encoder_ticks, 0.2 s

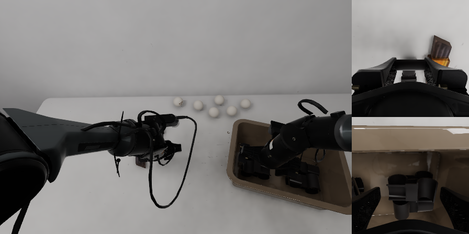R joints 19 98 -44 -3 28 40, 289 -203 56, 19 4 -98, 29 95 10, 99. L joints -37 111 -58 32 27 -71, 335 98 55, 39 3 -92, -8 100 0, 42. Camera 17 31 586, 66 1 -75, 0 -100 -2
2268,3168,1553,2008,2361,2499,99,1626,3309,1389,2415,2354,1235,42

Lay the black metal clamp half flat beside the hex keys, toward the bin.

2268,3192,1557,2005,2334,2498,99,1607,3338,1429,2474,2311,1153,38
